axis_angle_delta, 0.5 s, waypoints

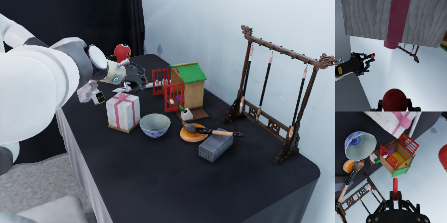R 453 -92 241, 71 47 -52, -1 75 66, 9. L 430 84 261, 60 -73 34, 80 58 -17, 56. Camera 178 -813 621, 38 75 -54, 90 -45 0

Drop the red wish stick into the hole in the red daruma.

right position: 2.0 12.6 12.6; rotation: -0.75 -0.19 0.63 30.4; gripper: 0.0
left position: 0.0 0.0 0.0; gripper: 4.6
